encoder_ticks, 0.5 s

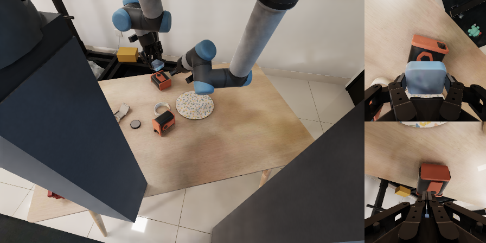R joints -162 21 54 -201 -66 150, 599 199 128, 37 56 -74, -83 55 0, 1. L joints -180 6 61 -148 -108 -63, 644 305 135, -14 -31 -94, 90 -43 1, 59. Camera -120 -1 716, 58 13 -80, 21 -98 0
209,2285,2666,-236,1302,3754,1,-4,2111,2743,365,817,1327,59

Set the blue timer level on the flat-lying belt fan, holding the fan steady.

210,2291,2664,-234,1303,3754,0,-4,2116,2739,368,817,1328,19
